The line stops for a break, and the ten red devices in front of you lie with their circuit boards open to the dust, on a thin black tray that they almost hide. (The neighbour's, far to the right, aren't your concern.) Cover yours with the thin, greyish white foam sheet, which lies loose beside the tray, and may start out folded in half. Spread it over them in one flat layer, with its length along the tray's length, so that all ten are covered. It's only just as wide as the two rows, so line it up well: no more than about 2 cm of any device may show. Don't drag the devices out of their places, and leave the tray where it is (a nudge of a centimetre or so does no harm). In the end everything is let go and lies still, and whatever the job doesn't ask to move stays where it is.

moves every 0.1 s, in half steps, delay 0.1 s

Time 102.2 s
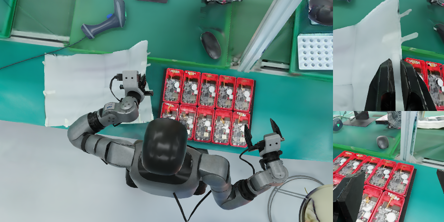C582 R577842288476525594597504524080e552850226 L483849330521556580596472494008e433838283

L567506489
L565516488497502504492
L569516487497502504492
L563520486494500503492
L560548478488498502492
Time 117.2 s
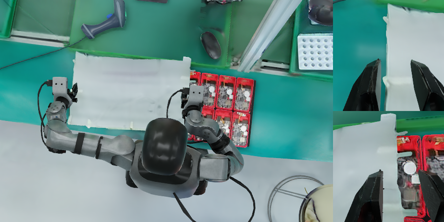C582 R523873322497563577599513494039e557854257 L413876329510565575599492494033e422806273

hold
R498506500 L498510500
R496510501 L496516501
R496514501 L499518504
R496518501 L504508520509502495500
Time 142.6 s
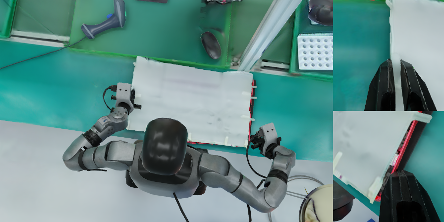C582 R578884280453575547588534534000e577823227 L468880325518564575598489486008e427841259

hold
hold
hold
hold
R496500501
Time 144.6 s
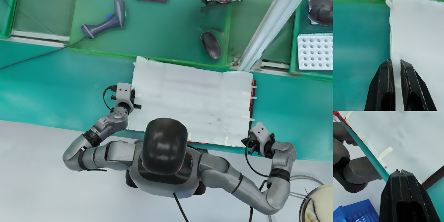C582 R568872275437574525567534566000e578814227 L468880325518564575598489486008e427841259

R469506496499478496500
R469504498499478496500
R469504498501480496500
R471506496502480498500
R469506496500478498500
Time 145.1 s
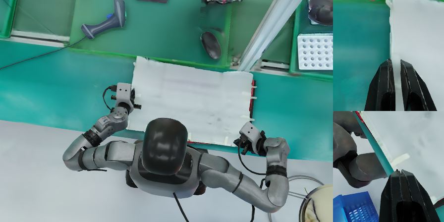C582 R560872274434574514554533577000e579814229 L468880325518564575598489486008e427841259

R471506498500478498500
R469506496499480496500e503506510
R469506494499480496500
R469506494500480498500
R471506494498480498500
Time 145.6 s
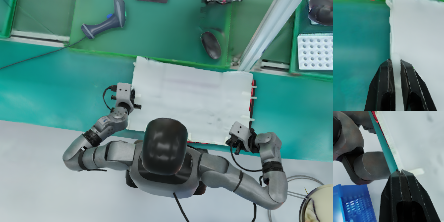C582 R552872274434575503540533585000e580815231 L468880325518564575598489486008e427841259

R471506494500480498500
R469508494500480498500
R467508492500480498500
R469506492498480496500
R468506490498480496500
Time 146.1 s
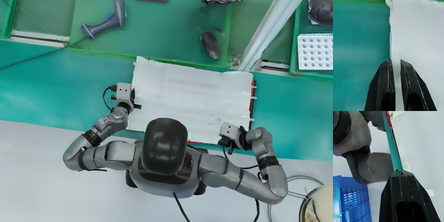C582 R546873273434575494528532591000e581816235 L468880325518564575598489486008e427841259

R469508492498480496500
R468508490498480498500
R468508490498478498500
R468512488498486498500
R468514488496494499500
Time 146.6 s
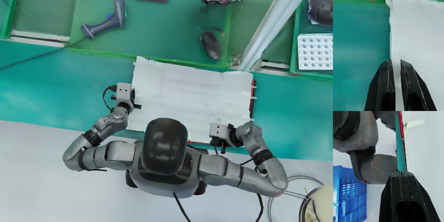C582 R539873273437576484513531594000e582819240 L468880325518564575598489486008e427841259

R468514488
R469512492
R466514490
R467514492500498500500
R473512491
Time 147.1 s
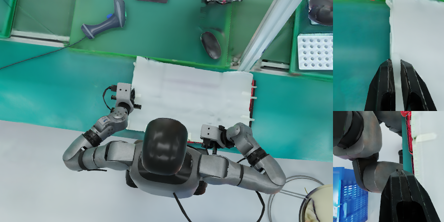C582 R532876271437576483513532594000e581823242 L468880325518564575598489486008e427841259

R473512491
R471512492
R467512492
R466514490
R466514488
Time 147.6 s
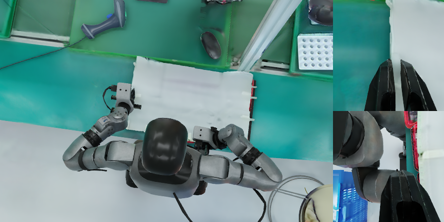C582 R525878271437575483513532594000e580829244 L468880325518564575598489486008e427841259

R468514488
R468512488
R469514492
R467514492
R467516494
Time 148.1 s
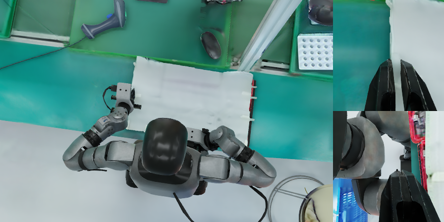C582 R518880270437576483513532594000e577835247 L468880325518564575598489486008e427841259

R467516492
R469516494
R479512493
R479510495
R476508499
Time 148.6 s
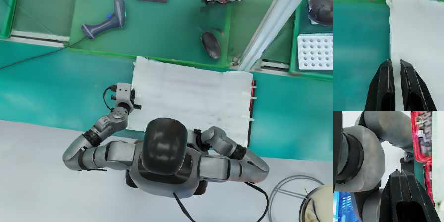C582 R512883269437576482513533594000e573841251 L468880325518564575598489486008e427841259

R470506500
R473506497
R477506497e485512524
R480504499e487510526
R479502495
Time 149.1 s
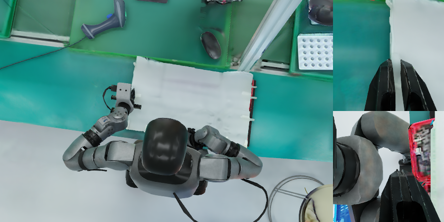C582 R507883271437576484514531594000e569845255 L468880325518564575598489486008e427841259

R479502497
R484502498
R484502498
R488502498
R494502501
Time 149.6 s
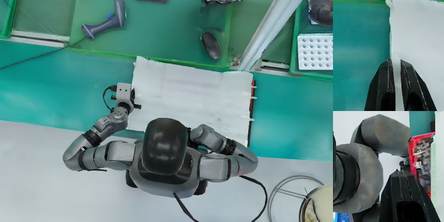C582 R504883272437576483514532594000e566847258 L468880325518564575598489486008e427841259

R496502502
R497502504
R497502508e503492520
R498500512e505490522
R497500510
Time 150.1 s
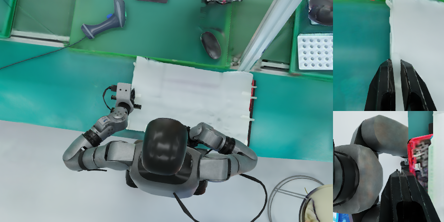C582 R504883273437576482513533593000e566847260 L468880325518564575598489486008e427841259

R497502506
R497502508
R498502512
R498502514
R498502518
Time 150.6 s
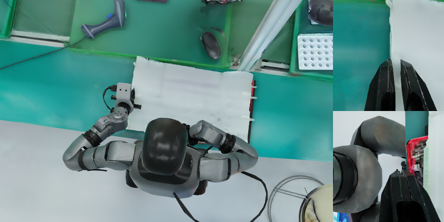C582 R503883274437575480512535593000e567846262 L468880325518564575598489486008e427841259

R500502518
R500502514e504492516
R499504510506502497500e504492514
R501504506
R500504502
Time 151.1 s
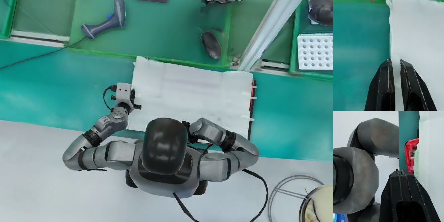C582 R503883276437575482513534593000e567845263 L468880325518564575598489486008e427841259

R500504502
R500504502
hold
hold
hold
